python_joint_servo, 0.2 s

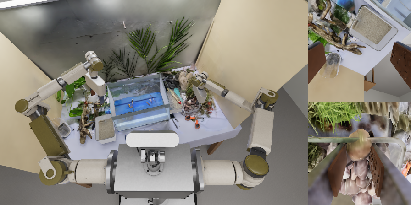R joints -12 64 -70 -99 -81 -61, 591 -298 63, 0 0 -100, -96 -26 0, 27. L joints -17 52 -92 -107 112 -12, 452 354 327, -17 15 -98, -70 -72 1, 80. Camera -148 -18 1255, 52 3 -85, 1 -100 -2
right.servo_j([-0.212, 1.114, -1.218, -1.720, -1.421, -1.063])
right.gripper.move(0.027)
left.servo_j([-0.291, 0.911, -1.605, -1.861, 1.958, -0.205])
left.gripper.move(0.080)

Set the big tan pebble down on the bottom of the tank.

right.gripper.move(0.023)
left.servo_j([-0.290, 0.920, -1.600, -1.863, 1.959, -0.207])
